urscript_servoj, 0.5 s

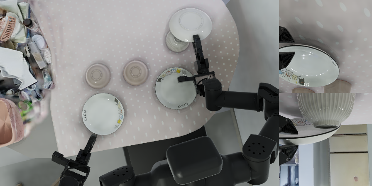R joints -41 -45 91 -105 -4 59 -55, 533 -206 95, 100 0 -3, 3 0 100, 23. L joints -22 115 -99 -134 141 -10 -22, 165 369 61, 55 -36 -75, 62 -42 66, 20. Camera 280 118 1540, 4 -1 -100, -21 -98 0
servoj([-0.7220, -0.7934, 1.5908, -1.8244, -0.0660, 1.0376, -0.9622]) # right
rq_move(201) # right
servoj([-0.3818, 2.0086, -1.7319, -2.3370, 2.4645, -0.1724, -0.3832]) # left
rq_move(209) # left

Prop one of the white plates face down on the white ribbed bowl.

servoj([-0.7174, -0.7969, 1.6064, -1.8279, -0.0837, 1.0316, -0.9203]) # right
rq_move(181) # right
rq_move(210) # left
